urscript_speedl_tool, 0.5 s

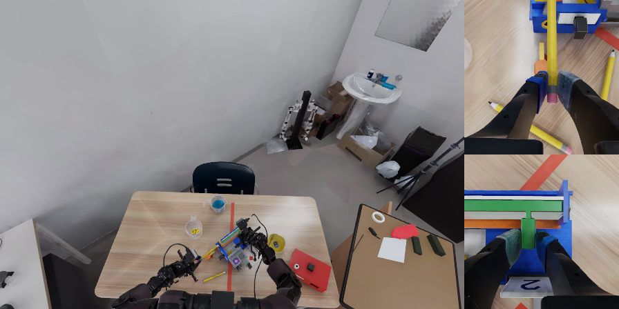R 61 1152 453, -37 79 48, 78 -1 62, 12. L -147 1144 323, 64 58 50, 62 0 -78, 8. Camera 1238, 1 74 67, 100 -1 0

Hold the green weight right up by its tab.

speedl(in_tool([0.043, 0.000, -0.055, 0.00, 0.01, 0.00]), a=5) # right
rq_move(255) # right
speedl(in_tool([0.000, 0.000, 0.000, 0.00, 0.00, 0.00]), a=5) # left
rq_move(255) # left
